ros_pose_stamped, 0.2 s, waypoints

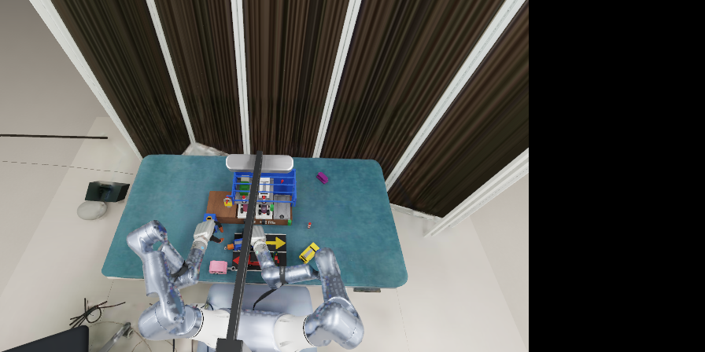R 372 80 40, -17 69 -71, 97 24 0, 40, tips -23 94 112, -39 127 134, -34 77 77, -48 82 64, -65 80 58. L 377 177 104, 10 -63 -77, 98 19 -3, 30, tips -5 98 116, 12 121 146, 13 82 72, 32 78 72, 49 80 66. Camera -93 -35 1273, 56 3 -82, 5 -100 0
right_pose: {position: {x: 0.3719, y: 0.0798, z: 0.0397}, orientation: {x: -0.568, y: -0.729, z: -0.236, w: 0.301}}
right_gripper: {position: 0.0404}
right_thumb: {thumb_x: -0.0230, thumb_y: 0.0939, thumb_z: 0.1119}
right_index: {index_x: -0.0393, index_y: 0.1270, index_z: 0.1337}
right_middle: {middle_x: -0.0343, middle_y: 0.0775, middle_z: 0.0770}
right_ring: {ring_x: -0.0476, ring_y: 0.0816, ring_z: 0.0645}
right_little: {little_x: -0.0652, little_y: 0.0803, little_z: 0.0581}
left_pose: {position: {x: 0.3769, y: 0.1773, z: 0.1035}, orientation: {x: 0.596, y: 0.730, z: -0.224, w: 0.250}}
left_gripper: {position: 0.0296}
left_thumb: {thumb_x: -0.0053, thumb_y: 0.0985, thumb_z: 0.1163}
left_index: {index_x: 0.0120, index_y: 0.1205, index_z: 0.1465}
left_middle: {middle_x: 0.0131, middle_y: 0.0817, middle_z: 0.0715}
left_ring: {ring_x: 0.0324, ring_y: 0.0785, ring_z: 0.0722}
left_little: {little_x: 0.0493, little_y: 0.0801, little_z: 0.0656}

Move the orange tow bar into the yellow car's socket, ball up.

right_pose: {position: {x: 0.3719, y: 0.0798, z: 0.0398}, orientation: {x: -0.568, y: -0.729, z: -0.236, w: 0.301}}
right_gripper: {position: 0.0269}
left_pose: {position: {x: 0.3636, y: 0.1674, z: 0.0809}, orientation: {x: 0.595, y: 0.746, z: -0.193, w: 0.229}}
left_gripper: {position: 0.0375}
left_thumb: {thumb_x: -0.0053, thumb_y: 0.0988, thumb_z: 0.1159}
left_index: {index_x: 0.0120, index_y: 0.1199, index_z: 0.1463}
